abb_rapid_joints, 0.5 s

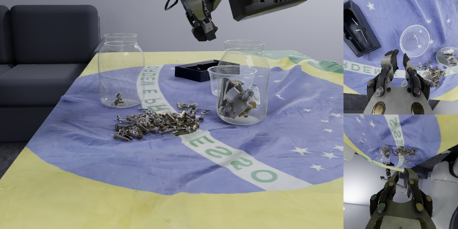R joints 45 -44 -69 -83 123 44 36, 447 -256 243, 4 61 -79, -95 -22 -21, 14. L joints 37 -46 -39 -83 20 40 -56, 550 308 143, 45 1 -89, 24 -97 11, 11. Camera 371 -774 266, 7 95 -29, 100 -7 0
T_ROB_R: MoveAbsJ [44.7,-43.8,-69.2,-83.3,123.4,44.2,35.7], vmax, fine, tool0;
T_ROB_R: g_MoveTo 13.5;
T_ROB_L: MoveAbsJ [37.0,-45.5,-39.2,-83.2,19.8,39.8,-56.0], vmax, fine, tool0;
T_ROB_L: g_MoveTo 11.0;

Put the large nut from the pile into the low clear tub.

T_ROB_R: g_MoveTo 14.9;
T_ROB_L: MoveAbsJ [37.7,-43.1,-40.0,-85.3,19.0,39.5,-56.6], vmax, fine, tool0;
T_ROB_L: g_MoveTo 10.9;
